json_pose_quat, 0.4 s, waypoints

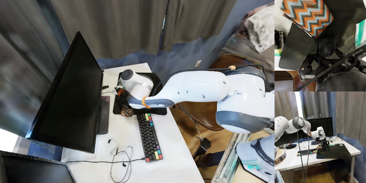R 736 174 20, 8 -26 -96, 98 -17 13, 68. Camera 378 518 746, 43 -43 -79, -71 -71 0
{"arm": {"position": [0.736, 0.174, 0.020], "rotation": [0.129, 0.764, 0.630, -0.052], "gripper": 0.068}}

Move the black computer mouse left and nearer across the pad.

{"arm": {"position": [0.733, 0.174, 0.019], "rotation": [0.129, 0.762, 0.633, -0.052], "gripper": 0.084}}
